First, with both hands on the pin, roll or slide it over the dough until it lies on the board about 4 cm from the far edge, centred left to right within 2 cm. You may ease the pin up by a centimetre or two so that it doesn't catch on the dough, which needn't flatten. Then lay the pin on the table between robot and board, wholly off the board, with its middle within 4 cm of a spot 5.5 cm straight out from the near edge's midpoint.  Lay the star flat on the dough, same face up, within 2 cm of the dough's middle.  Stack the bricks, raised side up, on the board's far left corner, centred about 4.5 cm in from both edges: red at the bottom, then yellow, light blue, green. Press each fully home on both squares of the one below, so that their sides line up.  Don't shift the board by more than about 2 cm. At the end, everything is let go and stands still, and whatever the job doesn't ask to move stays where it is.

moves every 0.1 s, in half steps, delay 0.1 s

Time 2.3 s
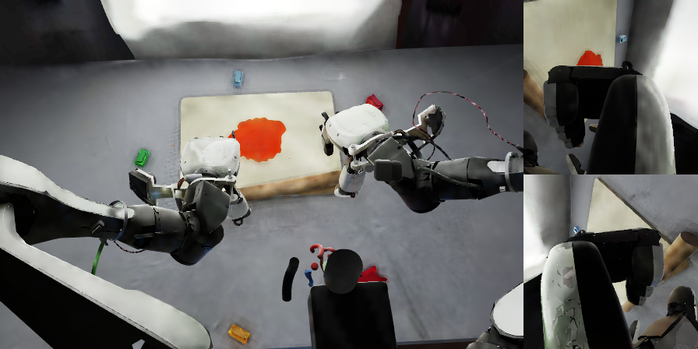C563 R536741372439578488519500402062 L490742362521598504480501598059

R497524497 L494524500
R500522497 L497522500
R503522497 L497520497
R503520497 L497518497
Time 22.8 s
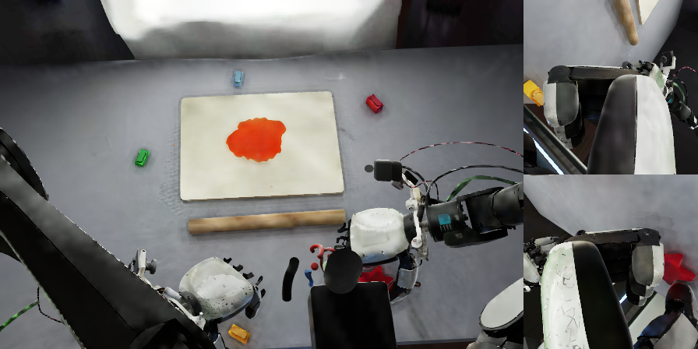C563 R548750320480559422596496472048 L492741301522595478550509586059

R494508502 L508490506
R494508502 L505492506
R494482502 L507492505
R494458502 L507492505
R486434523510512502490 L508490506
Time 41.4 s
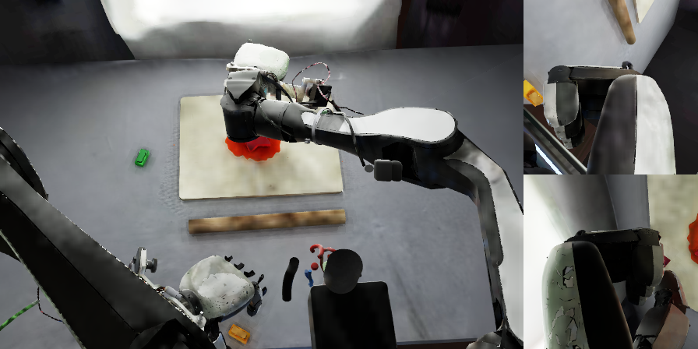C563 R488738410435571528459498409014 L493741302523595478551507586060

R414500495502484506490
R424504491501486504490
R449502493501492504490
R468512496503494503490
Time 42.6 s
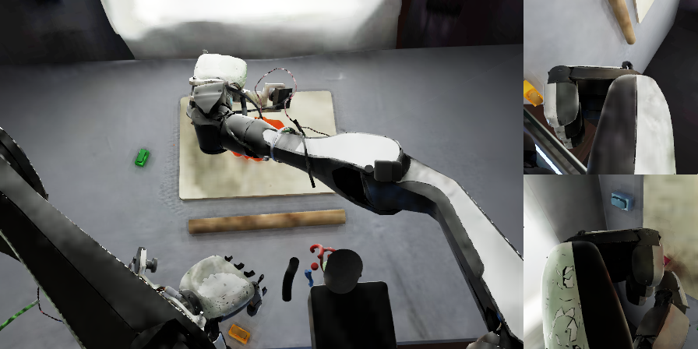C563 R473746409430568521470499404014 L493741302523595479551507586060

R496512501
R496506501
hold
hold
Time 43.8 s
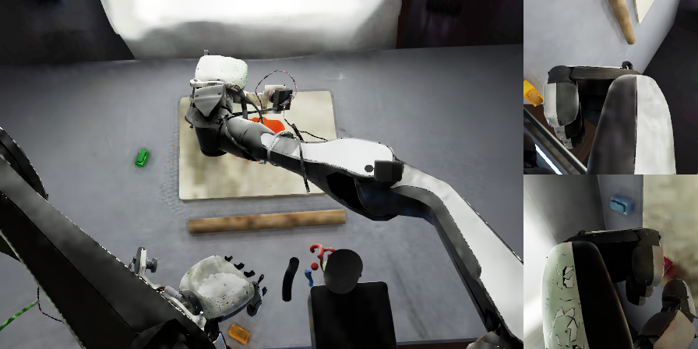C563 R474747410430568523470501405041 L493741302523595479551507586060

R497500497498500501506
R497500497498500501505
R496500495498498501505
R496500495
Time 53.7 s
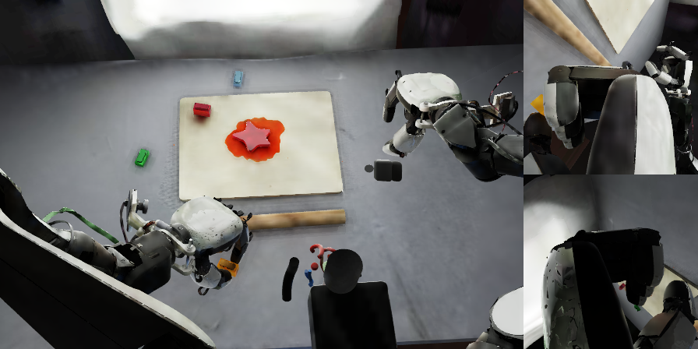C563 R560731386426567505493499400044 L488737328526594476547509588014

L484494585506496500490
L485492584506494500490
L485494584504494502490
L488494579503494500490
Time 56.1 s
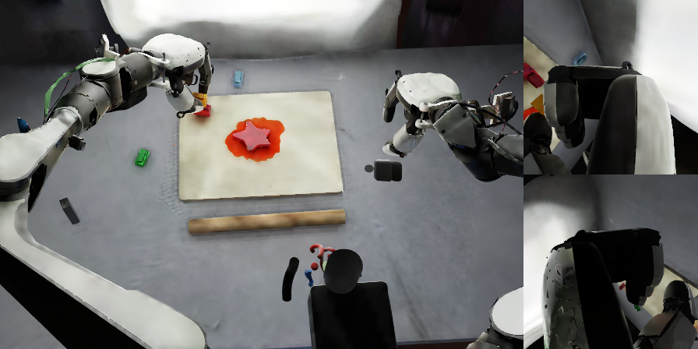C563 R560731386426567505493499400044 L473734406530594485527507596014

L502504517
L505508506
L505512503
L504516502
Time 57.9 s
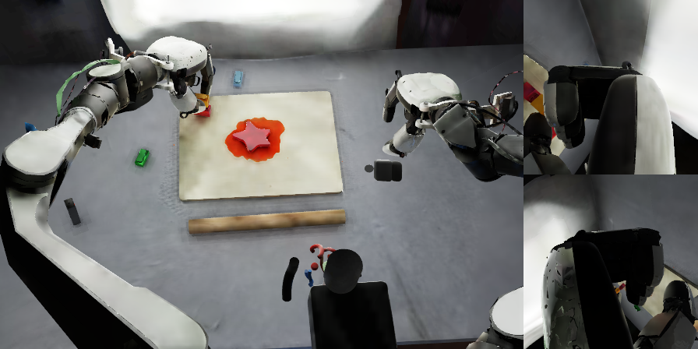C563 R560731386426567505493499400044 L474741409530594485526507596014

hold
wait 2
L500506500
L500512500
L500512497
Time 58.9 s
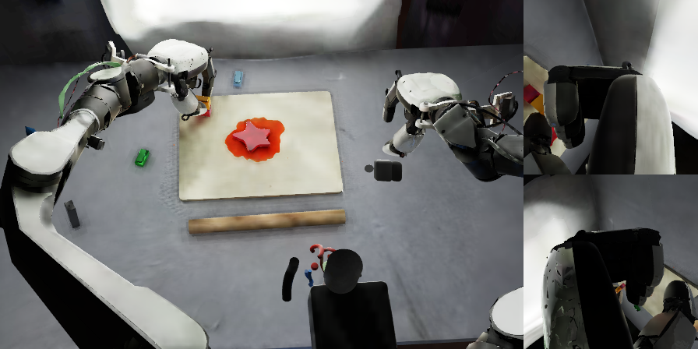C563 R560731386426567505493499400044 L474743409531594485526507596014

hold
hold
hold
L500502497
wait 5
L496500498
L496500498
hold
hold
hold
hold
L500504500
L500506500
L499508498
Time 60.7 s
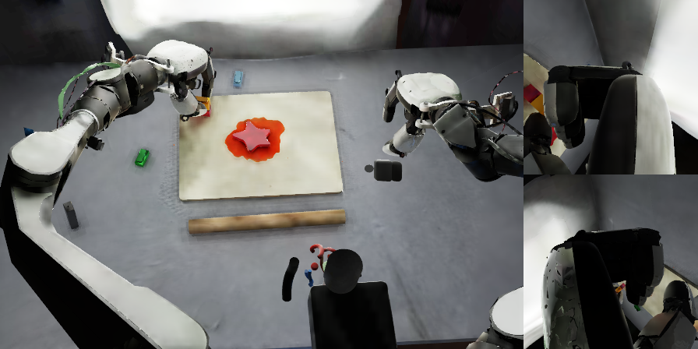C563 R560731386426567505493499400044 L474743409531594485526507596014

L500512497497500503490
L502512499489500502490
L503508500483500504490
L503510500497504505490
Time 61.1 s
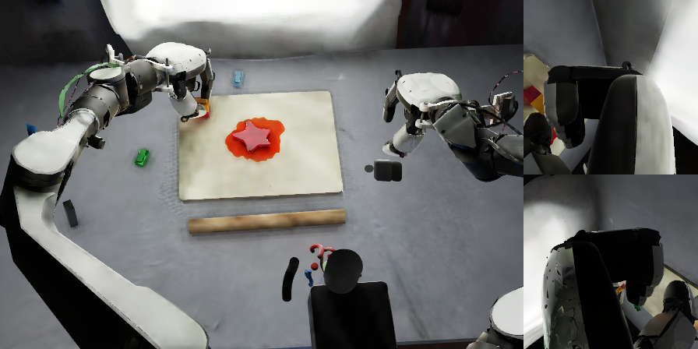C563 R560731386426567505493499400044 L473744408533592478524514596014

L500508503512506505490
L502504499507500499490
L502500496
L502502496
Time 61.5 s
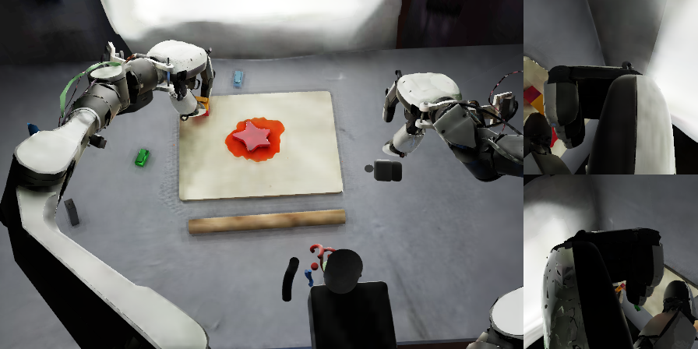C563 R560731386426567505493499400044 L473744409530594483526509596014

hold
hold
hold
L500500500501500502538
L501500502501500502538
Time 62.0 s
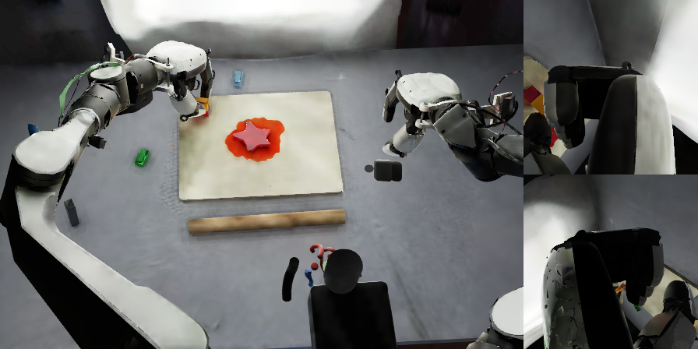C563 R560731386426567505493499400044 L473744409529594483526509596022

L501500502500500500530
L503494503500500497518
L503470503500496497511
L503448503500494497508
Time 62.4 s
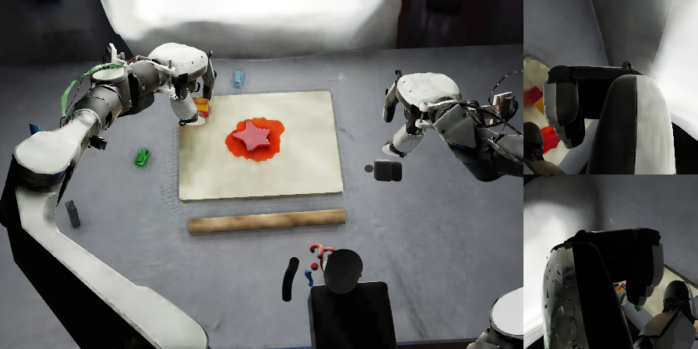C563 R560731386426567505493499400044 L473745408528594482525511596040

L502440509499480496506
L499444514498466494505
L501456520498460494505
L510462523498460494505
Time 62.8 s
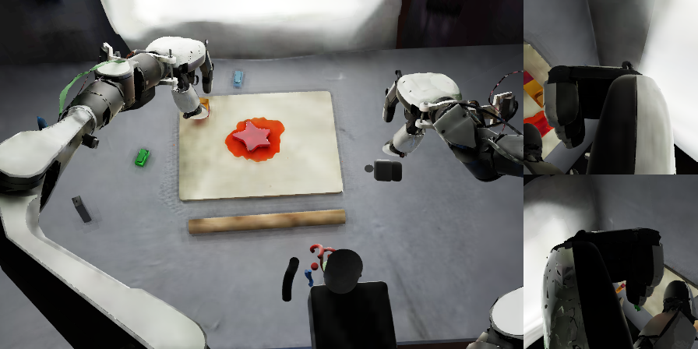C563 R560731386426567505493499400044 L474737409534593484508514599041

L516472528498458494505
L522478529498460494500
L529482528497458490500
L533486529498460491500
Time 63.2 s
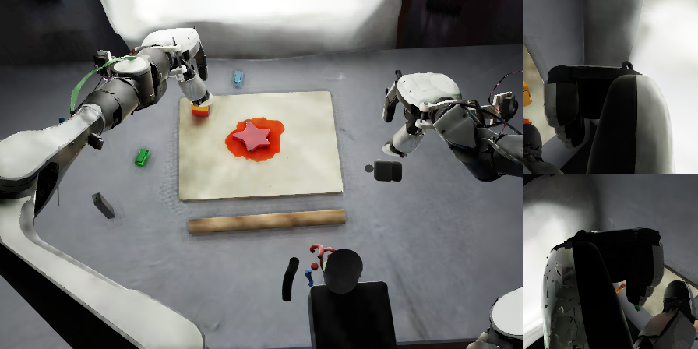C563 R560731386426567505493499400044 L476733414540591493479516596042

L532490531499460496500
L535492531500460494500
L536494530500460494500
L536494530500462497500
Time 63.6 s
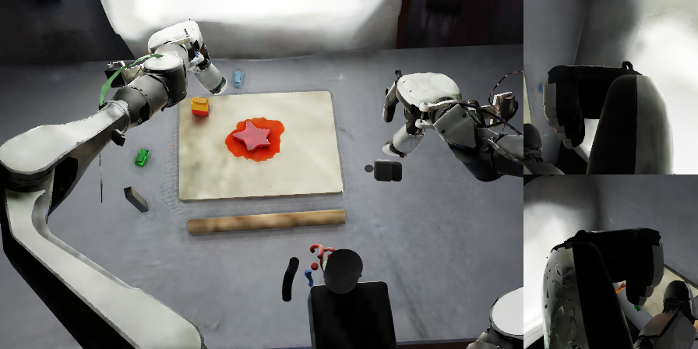C563 R560731386426567505493499400044 L480733419542591504454517587042

L536494530502462496500
L535496531503460497500
L530498529504458499500
L532498528504460499500
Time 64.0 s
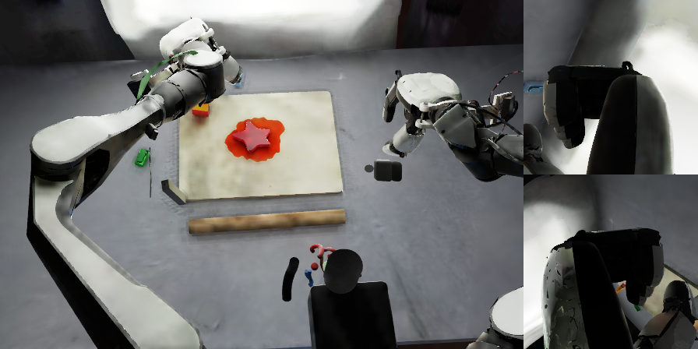C563 R560731386426567505493499400044 L484733424539590517432516571042

L535502525504462502500
L532504525505460503500
L531510521507460505500
L531514515507462505500
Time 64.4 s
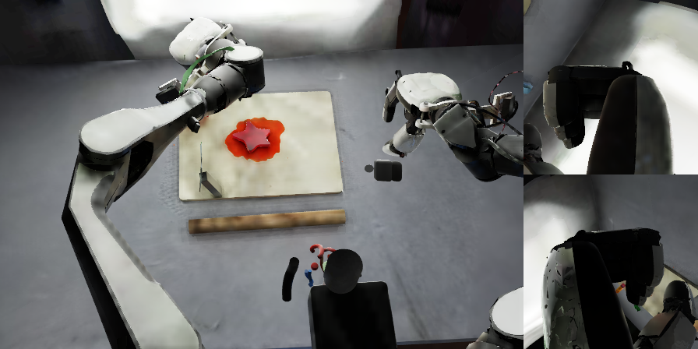C563 R560731386426567505493499400044 L486735428529591530414511550042

L526516509503474503500
L521516503501486502500
L515514503502492499500
L504514502503490500500
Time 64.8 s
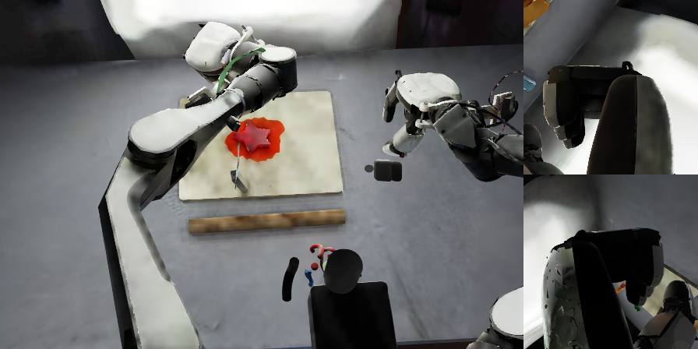C563 R560731386426567505493499400044 L490738429523591535409508540042

L500514503503490500500
L501514502500492500500
L505506503
L505500503
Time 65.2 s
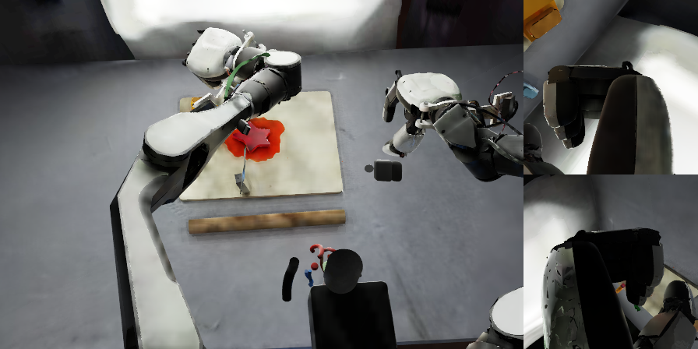C563 R560731386426567505493499400044 L489740429520591537406506535042

L503496503
L501496504
L501496504
L501496504
L501496504
L501496504
L501496504
L500496503
L498496504
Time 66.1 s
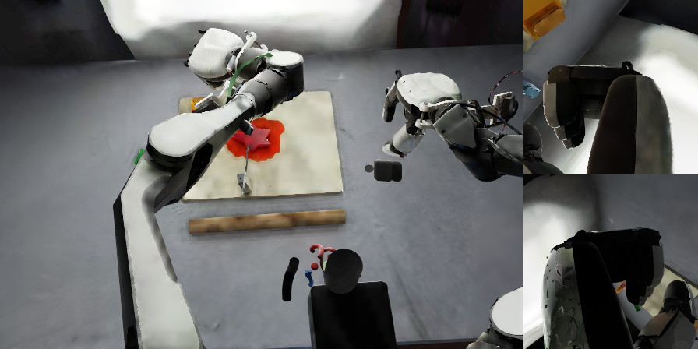C563 R560731386426567505493499400044 L490740429520591537406507535042

L500496503
L500496503
L500516503
L500532506
L500536503500502500500
L504532499
L506526500
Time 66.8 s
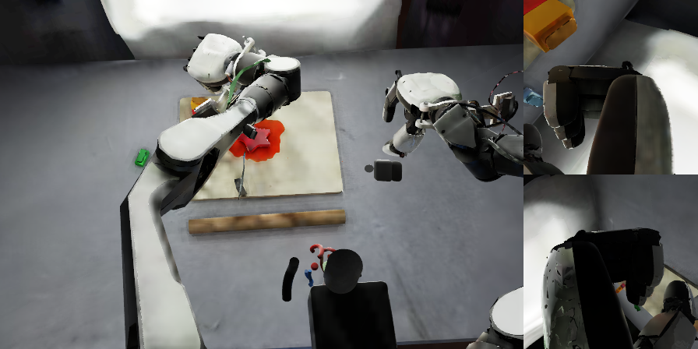C563 R560731386426567505493499400044 L489746429520591537407507535042

L501520502
L503516503
L503514503
L503514503
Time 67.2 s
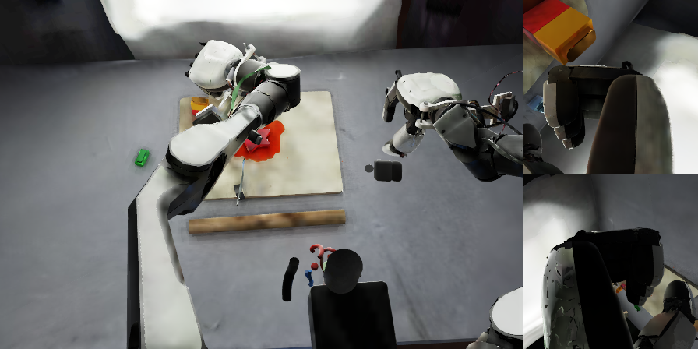C563 R560731386426567505493499400044 L489750430520591536407507535042

L501514502
L501512502
L501508502
L502508499
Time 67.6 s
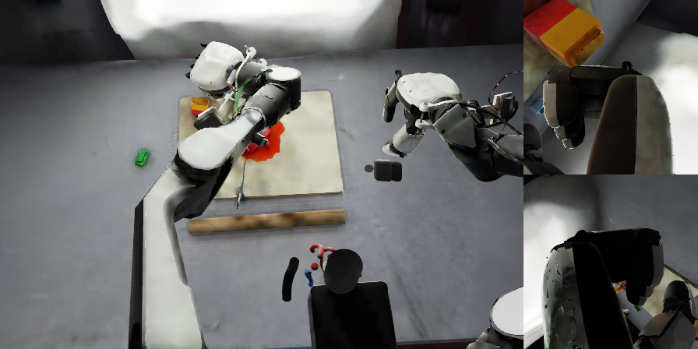C563 R560731386426567505493499400044 L489751430520591537407506535042

L502506499
L500506497
L500506497
L499506498
L499506498
L500508497
L502506499
L502506499
L500506497
L500506497
L499506498
L502506499500500497491
L502506499500500497491
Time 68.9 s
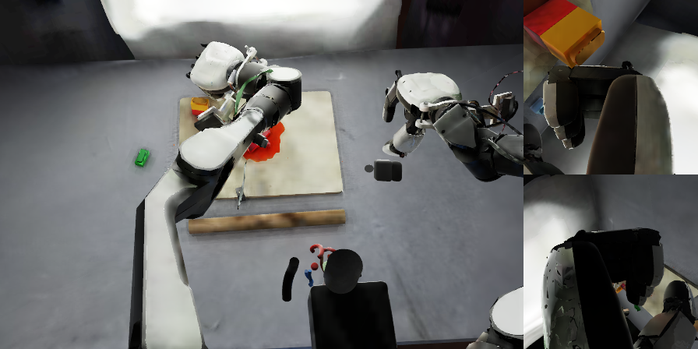C563 R560731386426567505493499400044 L489751430520590538406506535040

L500506497499500498481
L500506497497500497481
L500504497499498498481
L503502500500500497486
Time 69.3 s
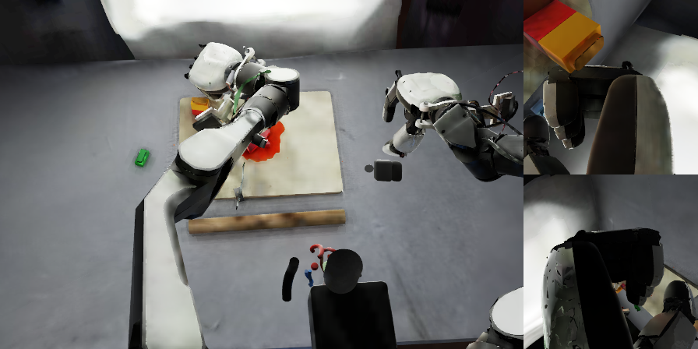C563 R560731386426567505493499400044 L489751430519591538406506535014

L506502500500500497489
L503502500500500497492
L503502500500500497495
L503502500499500498495
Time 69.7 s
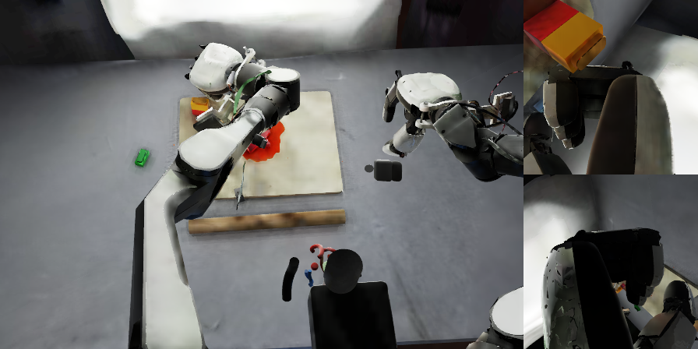C563 R560731386426567505493499400044 L489751430519591538406506535012

hold
L504502499
L504502499
L504502499
hold
L500476500
L500452500
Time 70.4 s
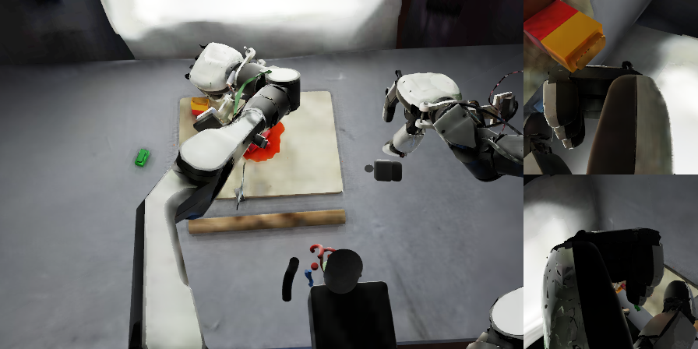C563 R560731386426567505493499400044 L489751429519591537407506535012

L501448502499512493492
L495450510498524489492
L485458507498534489492
L477462507500536487492
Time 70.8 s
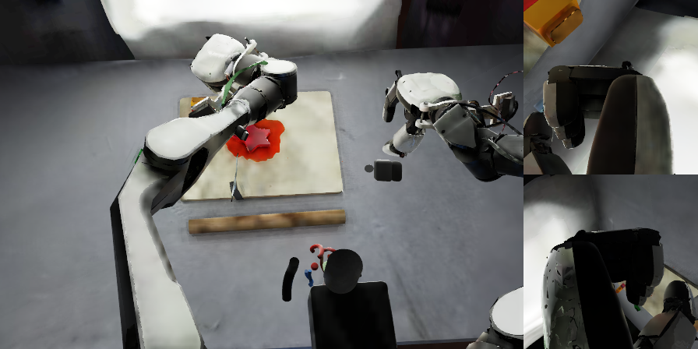C563 R560731386426567505493499400044 L492744429529591530414512549012

L476464502500536487492
L473462499501536489492
L475462495502538490492
L475462492502538490492
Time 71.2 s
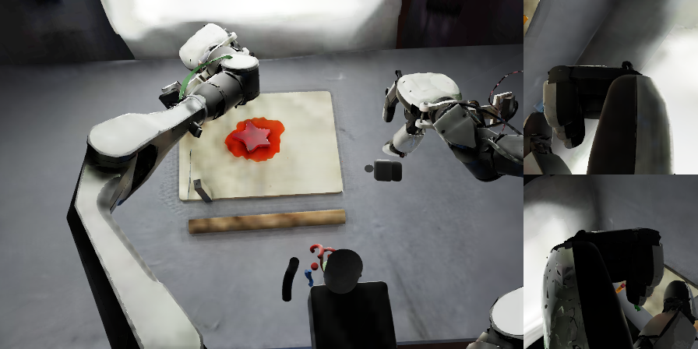C563 R560731386426567505493499400044 L490739428542589519431518570012

L471466488502538493492
L469470485503538495492
L467474481505538496492
L465480478503540497492
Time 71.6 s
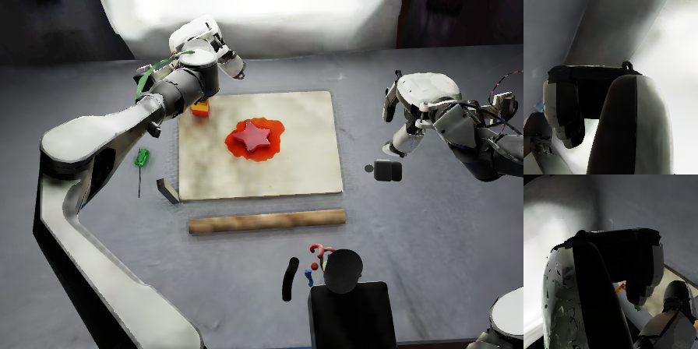C563 R560731386426567505493499400044 L487734425549587508453518587012

L465484475502540499492
L466484476504538499492
L469486476504538499492
L468488475506540500492
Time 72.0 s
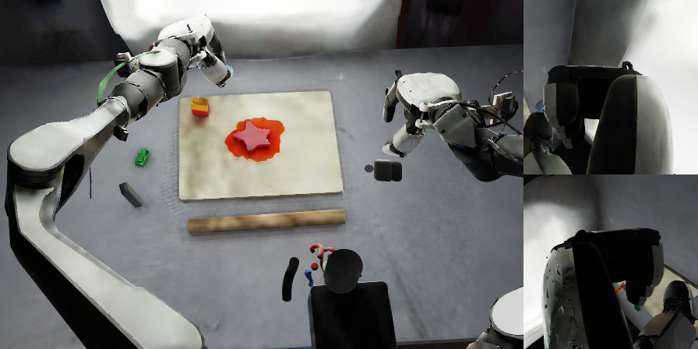C563 R560731386426567505493499400044 L483733419547588495481516597012

L468486478506536498492
L464488476506536500492
L465490475507538502492
L468492475508540503492
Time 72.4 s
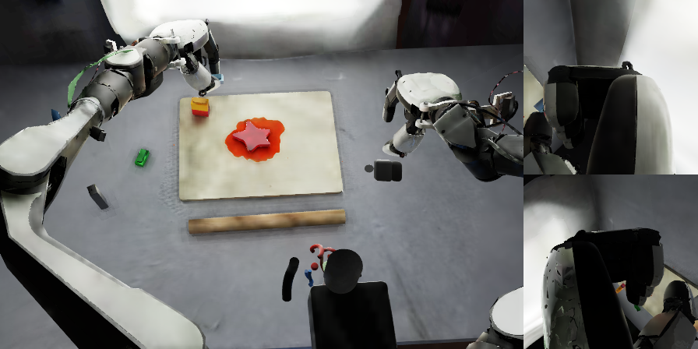C563 R560731386426567505493499400044 L478731413544589486508512599012

L472496477508536501492
L476500481506530500492
L481500484503522500492
L489506494503514500492
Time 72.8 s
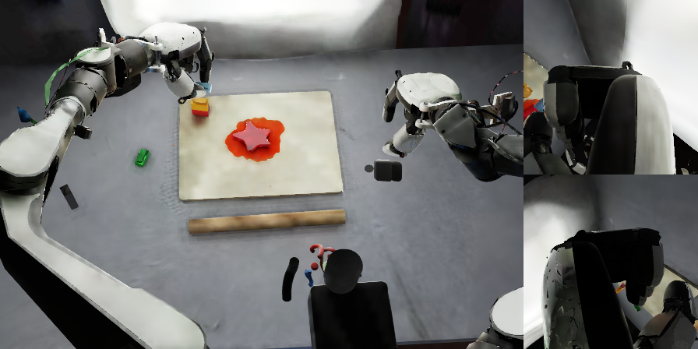C563 R560731386426567505493499400044 L473731409539590481528508596012

L500510497502508499492
L502514499502506499492
L503514500
L501514502500504497492
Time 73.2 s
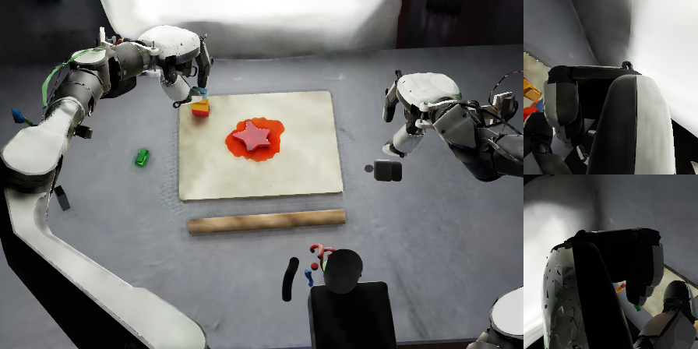C563 R560731386426567505493499400044 L473734409537591480533507594012

L501508502
hold
hold
L501496502
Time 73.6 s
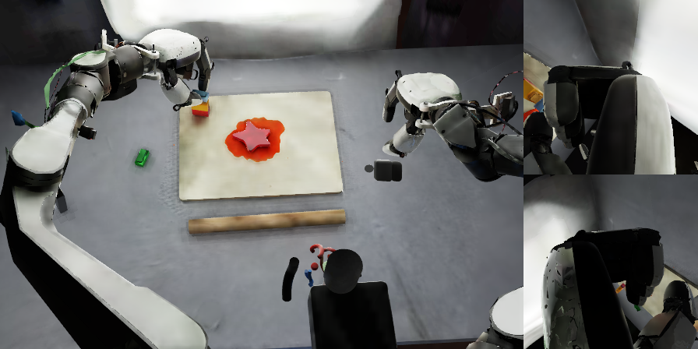C563 R560731386426567505493499400044 L473736409537590479535507594012

L501494502
L500496500
hold
L500496503
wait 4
L498504501500496500492
L496510501500492500492
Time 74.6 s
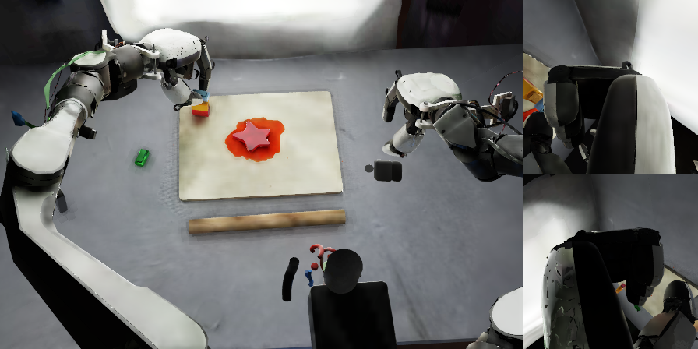C563 R560731386426567505493499400044 L473735409538590480534506594012

L496514498500490500492
L499510496498494501492
L502504496
hold
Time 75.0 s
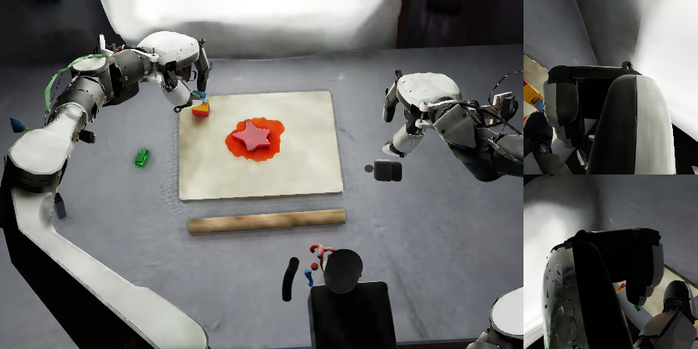C563 R560731386426567505493499400044 L472737409538591482530507595012

hold
hold
L500506497
L500512497
L500510497
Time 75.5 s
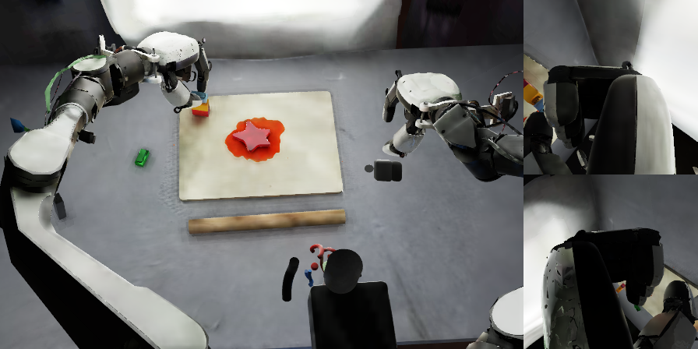C563 R560731386426567505493499400044 L472738409538591482530507595012

L500506497
L500504500
L500502500
hold
